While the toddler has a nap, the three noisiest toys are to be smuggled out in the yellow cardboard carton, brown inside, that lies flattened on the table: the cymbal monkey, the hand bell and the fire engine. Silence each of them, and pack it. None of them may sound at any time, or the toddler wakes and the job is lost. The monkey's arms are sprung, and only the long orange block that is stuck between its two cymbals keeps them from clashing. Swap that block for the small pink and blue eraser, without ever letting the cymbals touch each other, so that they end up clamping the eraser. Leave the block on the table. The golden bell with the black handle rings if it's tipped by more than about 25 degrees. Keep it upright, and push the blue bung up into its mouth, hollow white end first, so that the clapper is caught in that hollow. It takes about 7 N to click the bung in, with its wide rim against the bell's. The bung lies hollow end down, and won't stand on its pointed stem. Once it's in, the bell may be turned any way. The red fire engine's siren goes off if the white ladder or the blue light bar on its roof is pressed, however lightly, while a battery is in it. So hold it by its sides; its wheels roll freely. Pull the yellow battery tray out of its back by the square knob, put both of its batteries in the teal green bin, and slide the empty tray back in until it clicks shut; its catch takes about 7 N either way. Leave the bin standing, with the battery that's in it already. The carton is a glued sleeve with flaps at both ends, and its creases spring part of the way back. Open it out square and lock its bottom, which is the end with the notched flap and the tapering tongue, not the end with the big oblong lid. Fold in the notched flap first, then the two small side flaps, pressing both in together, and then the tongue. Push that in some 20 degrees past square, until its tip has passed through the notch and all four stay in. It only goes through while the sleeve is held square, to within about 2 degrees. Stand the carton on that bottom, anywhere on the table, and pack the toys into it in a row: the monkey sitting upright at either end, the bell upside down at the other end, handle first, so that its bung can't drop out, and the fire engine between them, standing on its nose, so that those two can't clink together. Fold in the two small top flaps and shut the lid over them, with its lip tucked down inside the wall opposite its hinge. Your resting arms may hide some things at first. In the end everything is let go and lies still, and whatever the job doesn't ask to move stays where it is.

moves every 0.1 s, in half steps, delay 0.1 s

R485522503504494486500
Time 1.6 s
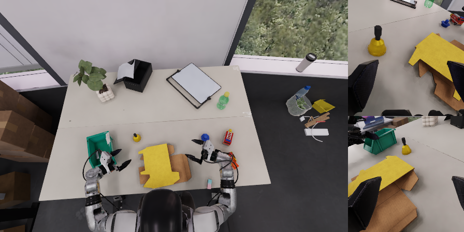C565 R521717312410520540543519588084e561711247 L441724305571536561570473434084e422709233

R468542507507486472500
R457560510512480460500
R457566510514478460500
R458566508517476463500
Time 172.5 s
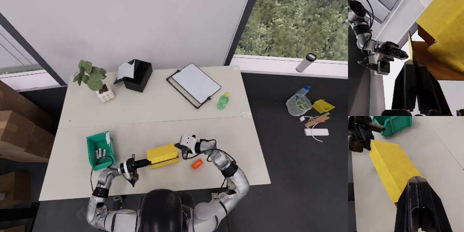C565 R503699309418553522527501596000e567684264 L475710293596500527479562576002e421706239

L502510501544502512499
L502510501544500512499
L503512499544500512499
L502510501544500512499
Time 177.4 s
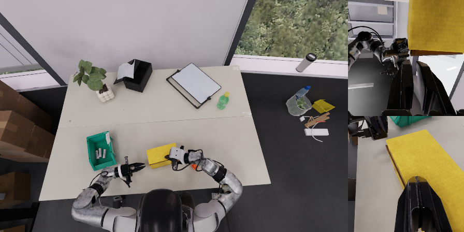C565 R491716299416552514517501598000e564695263 L467716290597500526475507596007e415687246

R500510500 L490478497e496472502
R501510498 L494482494
R501510498 L492490493
R501510498 L493486496
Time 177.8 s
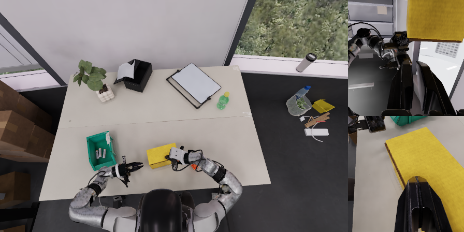C565 R491718299416552514517501598000e564696262 L465713290597500526474506596007e414684246

R501510498 L495484497
R501510498 L497486498
R501508498 L498492499
R501508498
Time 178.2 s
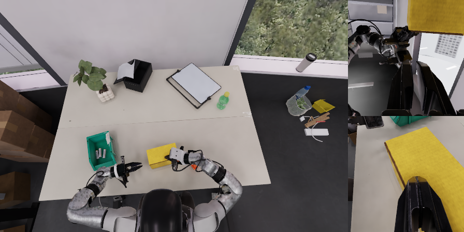C565 R491718299416552514517500599000e564696262 L465710290597500526474507596007e414681245

R502508497
R502508497
R502508497
R502508497
R502506497
R501506498
R501506498
R501504498
R501504498
R501504498
R501504498
R501504498
R501504498
R501504498
R501504498
R501504498
R511476502 L497492498500500500540
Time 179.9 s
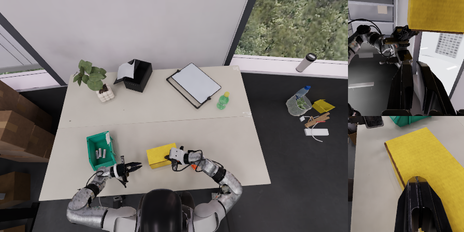C565 R491718299415551515517500599000e564696262 L464710290597500525475506597007e414681245

R520446502 L492486498500500500540
R520440502 L492484498500500500529
R528432496505500507540 L495484497501500498510
R537436489507498509540 L495484497
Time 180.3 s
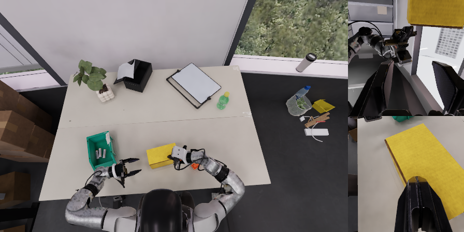C565 R495715298418556514519503598005e566692262 L463708289597500526474506596047e413679245

R544438489507498509539 L495484497
R520446493508496510519 L497490498
R516452496508496510506 L497492498
R515454495509496508500 L497492498
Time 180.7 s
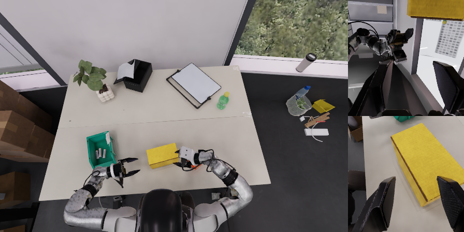C565 R502709296418556514519504598049e570687257 L462706289597500526474506596048e413677244

R521458496508498507500 L497492498
R515458497508498507500 L497494498
R510462499508496507500 L498494499
R507464500508498507500 L498496499
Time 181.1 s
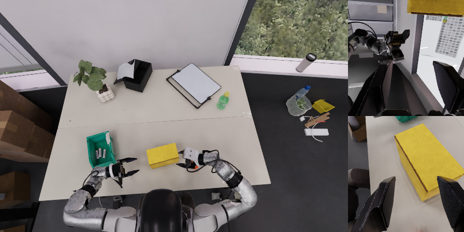C565 R507706295418556513519504598049e572684253 L461705289597500526474505596048e413676244

R508466502508498507500 L498496499
R509468501508498507500 L498496499
R508466502509498508500 L498496499
R505470503508500507500
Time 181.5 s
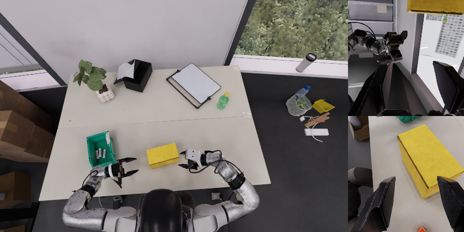C565 R509705294418555512518504598049e573683252 L461704289597500526474506596048e413676243

R500472504509498505500
R497476505509498505500
R496478507509498505500
R498478508509500505500
